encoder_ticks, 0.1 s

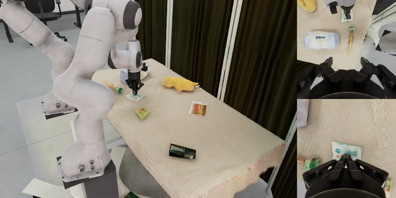R joints 28 28 17 -125 -18 152 -15, 384 154 29, 1 0 -100, 49 -87 0, 2. L joints 13 -38 7 -155 5 117 45, 317 371 284, 0 0 -100, -96 -29 0, 85. Camera -134 -1005 777, 40 75 -53, 88 -47 0
2369,2370,2246,624,1844,3774,1878,2,2199,1619,2130,286,2105,3382,2554,85

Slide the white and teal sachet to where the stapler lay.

2364,2355,2244,567,1842,3811,1882,0,2199,1619,2130,286,2105,3382,2554,85
